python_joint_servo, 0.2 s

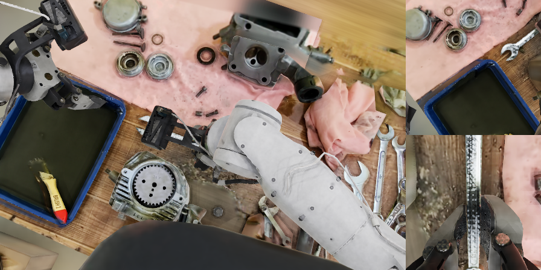R joints -43 -77 18 -79 -53 -23 65, 350 64 29, 4 34 -94, 100 -10 0, 12. L joints 94 -29 -90 -121 30 -19 -50, 391 257 233, 48 -48 -73, -70 -71 0, 120. Camera 184 11 1044, 18 5 -98, 26 -97 0
right.servo_j([-0.751, -1.351, 0.320, -1.373, -0.922, -0.394, 1.142])
right.gripper.move(0.012)
left.servo_j([1.637, -0.511, -1.574, -2.104, 0.515, -0.334, -0.865])
left.gripper.move(0.120)

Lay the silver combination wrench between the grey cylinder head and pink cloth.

right.servo_j([-0.755, -1.359, 0.311, -1.348, -0.937, -0.394, 1.119])
right.gripper.move(0.000)
